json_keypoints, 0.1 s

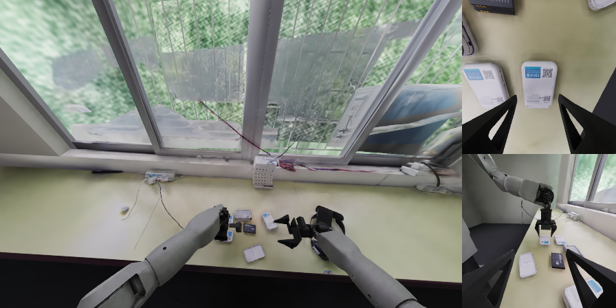R 469 -167 155, 1 100 0, 100 -1 -1, 89. L 505 112 40, -1 -1 -100, -100 9 1, 72. Base. Camera 156 59 905, 77 1 -64, 0 -100 0
{"right": {"points": [468.0, -286.9, 155.6, 414.3, -166.6, 155.7, 523.1, -167.2, 155.0]}, "left": {"points": [506.0, 112.8, 160.2, 459.4, 115.8, 40.5, 551.1, 107.9, 39.9]}, "base": [0.0, 0.0, 0.000]}

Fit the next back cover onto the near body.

{"right": {"points": [468.2, -287.1, 155.7, 413.9, -166.8, 155.8, 523.6, -167.4, 155.1]}, "left": {"points": [509.3, 119.2, 166.8, 462.6, 121.8, 46.8, 556.4, 114.3, 46.9]}}
